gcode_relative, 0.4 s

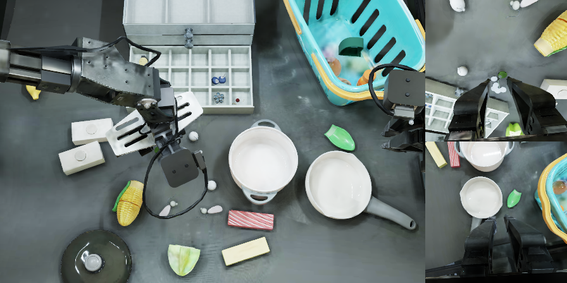R 23 -273 146, 7 45 -89, 99 -16 0, 11. L 62 85 38, 1 2 -100, -49 87 1, 24. Camera -254 -2 850, 36 -1 -93, 0 -100 1

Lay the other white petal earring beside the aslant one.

T1 G91 G1 X0.0 Y0.0 Z0.0 A0.0 B0.0 C0.0 S10.6
T2 G91 G1 X0.3 Y0.5 Z-0.8 A0.0 B0.0 C0.0 S0.0
